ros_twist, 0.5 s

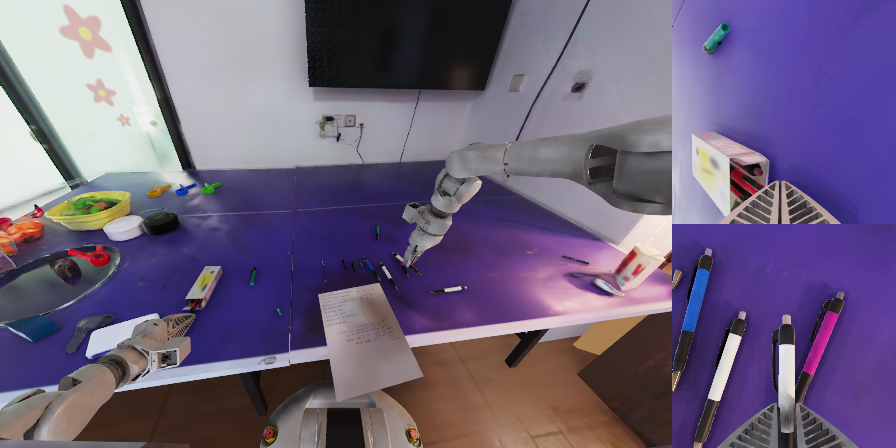R 485 -232 63, 20 12 -97, 52 -85 0, 9. L 296 449 15, 85 3 -53, -53 -2 -85, 0. Base. Camera -113 27 610, 84 0 -55, 0 -100 1

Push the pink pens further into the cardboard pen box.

right_twist: {linear: {x: -0.102, y: 0.100, z: -0.004}, angular: {x: -0.01, y: 0.00, z: 0.14}}
right_gripper: {position: 0.000}
left_twist: {linear: {x: 0.047, y: 0.001, z: 0.001}, angular: {x: 0.00, y: 0.00, z: 0.00}}
left_gripper: {position: 0.000}
cmd_vel: {linear: {x: 0.000, y: 0.000}, angular: {z: 0.000}}
